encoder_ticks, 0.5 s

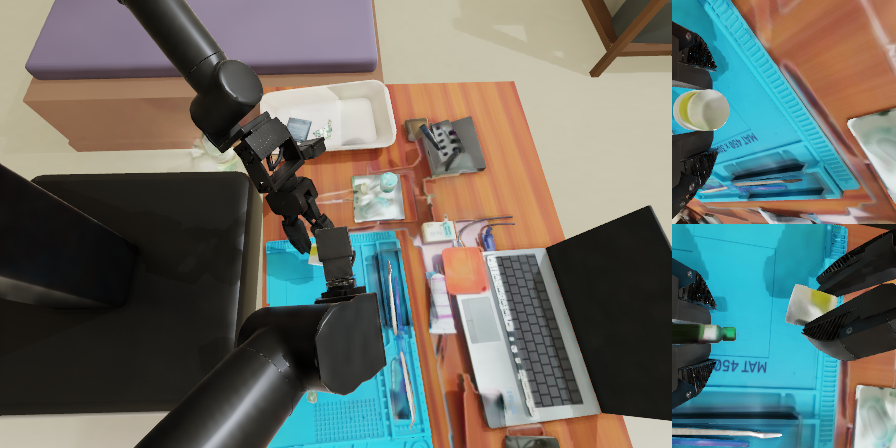R joints -36 -26 79 -69 6 26 41, 345 -91 58, -3 27 -96, 99 12 1, 18. L joints -9 26 -57 -73 136 -1 17, 306 17 60, 33 -54 -77, 81 -26 53, 37. Camera 335 -202 714, 1 39 -92, 100 -3 0
1638,1756,2949,1260,2116,2339,2513,18,1948,2346,1400,1215,3599,2039,2237,37

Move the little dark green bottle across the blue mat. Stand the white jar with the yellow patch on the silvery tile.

1638,1756,2949,1260,2116,2339,2513,6,1919,2365,1325,1185,3396,1937,2232,25
